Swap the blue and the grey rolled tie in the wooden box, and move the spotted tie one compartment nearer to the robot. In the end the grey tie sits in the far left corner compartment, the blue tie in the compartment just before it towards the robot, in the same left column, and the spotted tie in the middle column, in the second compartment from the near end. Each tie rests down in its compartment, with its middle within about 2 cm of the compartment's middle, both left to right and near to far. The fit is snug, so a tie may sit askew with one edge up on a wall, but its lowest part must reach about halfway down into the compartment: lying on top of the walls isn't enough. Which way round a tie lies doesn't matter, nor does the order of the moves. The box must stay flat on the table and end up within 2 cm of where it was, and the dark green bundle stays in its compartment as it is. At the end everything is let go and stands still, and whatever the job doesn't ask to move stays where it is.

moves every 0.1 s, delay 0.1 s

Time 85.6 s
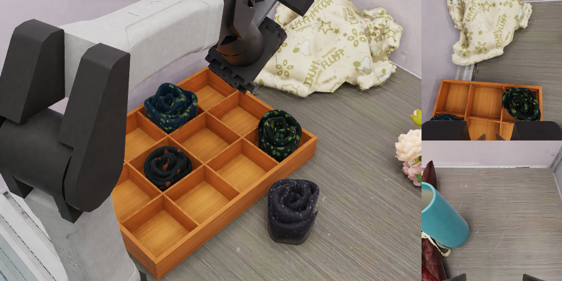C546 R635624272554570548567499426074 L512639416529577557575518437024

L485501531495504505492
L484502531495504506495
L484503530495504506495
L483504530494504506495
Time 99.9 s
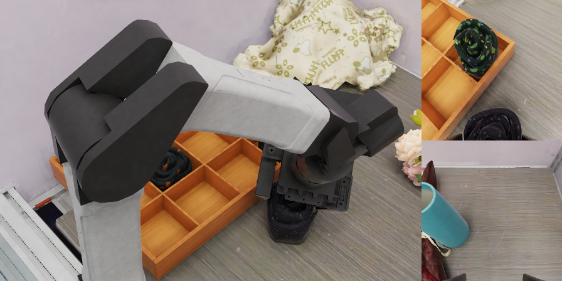C546 R635624272554570548567499426074 L531666380498581559598513486075

hold
hold
hold
L501500501499501500495
L501499501499501500495
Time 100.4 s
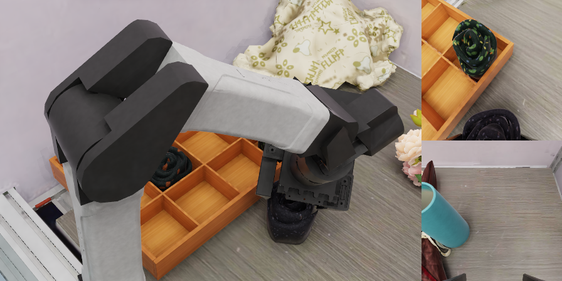C546 R635624272554570548567499426074 L531666381498581559598513486072

L501499501500500500491
L501499500500500500491
L501499500500500500491
L501499500500500500491
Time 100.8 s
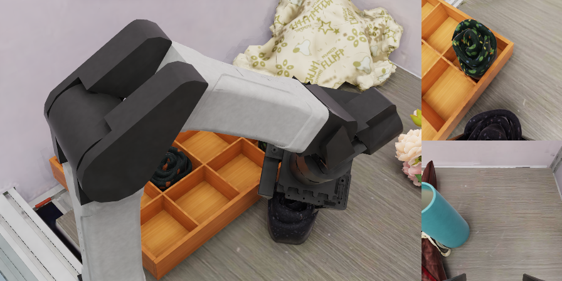C546 R635624272554570548567499426074 L531666381498581559598512486067

L501499500500500500491
L501499500500500500491
L501499500500500500505
L501492501
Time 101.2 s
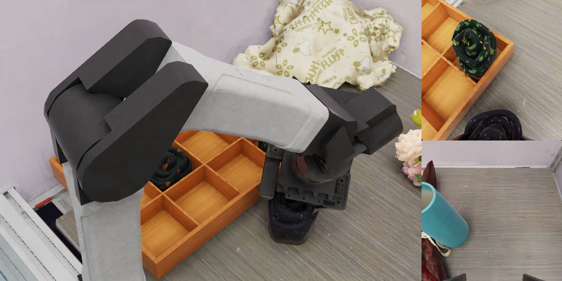C546 R635624272554570548567499426074 L531666381498581559598512486064

L501486502
L501481502
L501477502
L500478501
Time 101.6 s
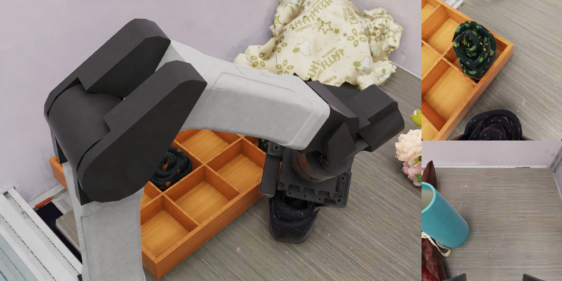C546 R635624272554570548567499426074 L532664381498581558598512486064

L498480500
L497484499
L498485500
L499485501
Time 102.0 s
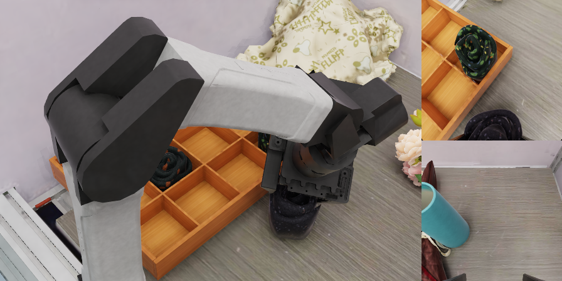C546 R635624272554570548567499426074 L531663381497582558598514486064

L501485501
L501485502502500498500
L501485502502500497500
L501485502502500497500
L501485502502500497500
L501485502502500497500
L502485502502500497500
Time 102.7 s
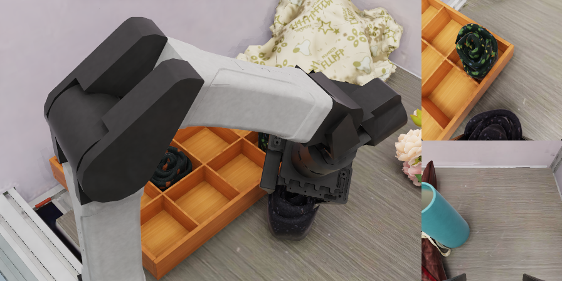C546 R635624272554570548567499426074 L531662381497582557598514485064

L502486501
L502489501
L500493501
L500494500
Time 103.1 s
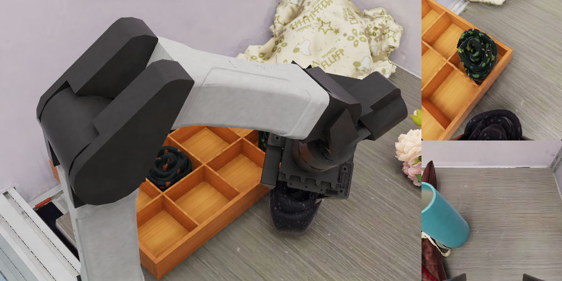C546 R635624272554570548567499426074 L531660381498581558598512486064

L500494500
L500494500
L500494500
L500494500
L501494500
L501495501
L501498501
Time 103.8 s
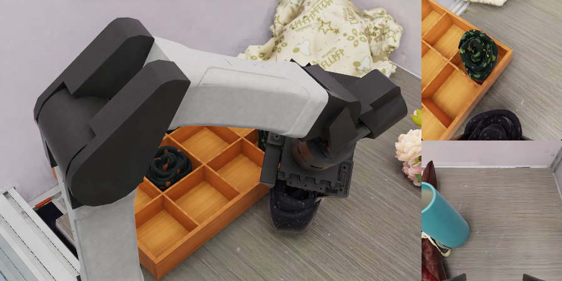C546 R635624272554570548567499426074 L531659381499581559598512486064

hold
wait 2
L500484498501504500500
L499468497502507500500
L493453501502511499500
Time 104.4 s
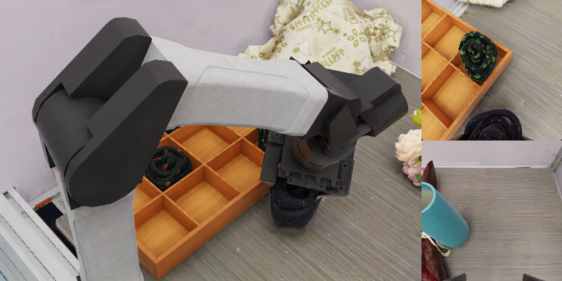C546 R635624272554570548567499426074 L531656381500581559598512484064

L488447507503514499500
L478464516501517501500
L470484524500519504500
L472500523498520506500
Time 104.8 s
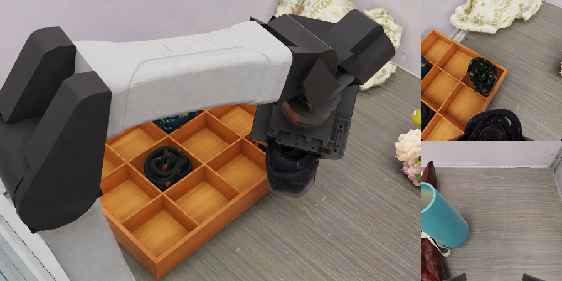C546 R635624272554570548567499426074 L526639386511578562596508473064

L479506526498521506500
L485508529498523505500
L489507532498523503500
L489508537497520504500
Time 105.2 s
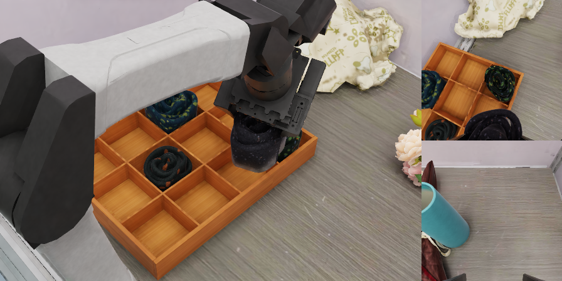C546 R635624272554570548567499426074 L516639396515580558590512459064

L492509541497518505500
L497509541496517505500
L497509542497516505500
L496509543497515505500
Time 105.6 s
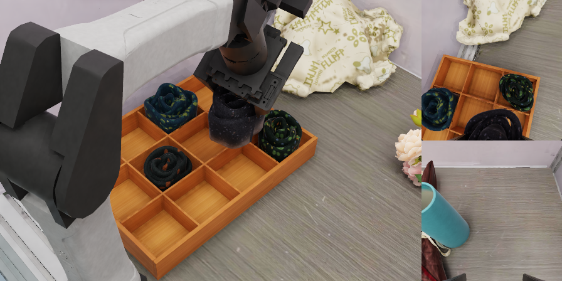C546 R635624272554570548567499426074 L511639408519582553584515447065

L494509542497514506500
L492512541496513506500
L490514539494513507500
L489515537494512507500
